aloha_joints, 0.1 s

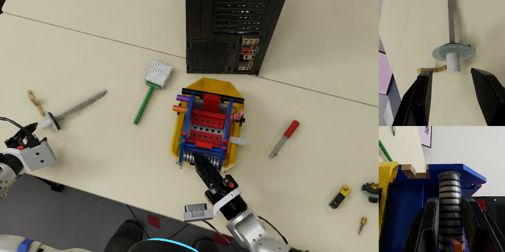R joints -48 -66 77 -37 -28 23 -21, 272 14 168, 60 80 2, -2 -1 100, 21. L joints -30 101 -87 17 -37 -37 14, 247 384 68, 84 1 -55, -49 -44 -75, 40. Camera 81 -28 942, 31 10 -95, 30 -96 0
[-0.520, 1.771, -1.521, 0.293, -0.651, -0.649, 0.247, 0.48, -0.836, -1.145, 1.336, -0.652, -0.486, 0.410, -0.369, 0.25]

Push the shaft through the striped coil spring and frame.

[-0.504, 1.723, -1.530, 0.369, -0.649, -0.670, 0.261, 0.49, -0.836, -1.145, 1.336, -0.652, -0.486, 0.410, -0.369, 0.00]
